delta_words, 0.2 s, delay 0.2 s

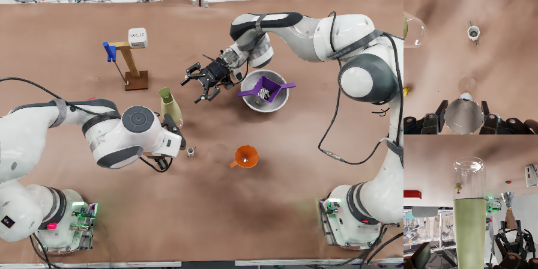R -58 895 479, -80 22 -56, 58 1 -82, 85. L -157 908 237, -2 100 2, 51 2 -86, 46. Camera 1055, -1 94 33, 100 1 0

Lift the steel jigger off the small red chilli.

R right 60 up 17 away 10 tipaway 3 cw 3 tipright 7 close 15 L right 2 up 30 near 6 tipnear 1 ccw 1 tipright 1 close 40
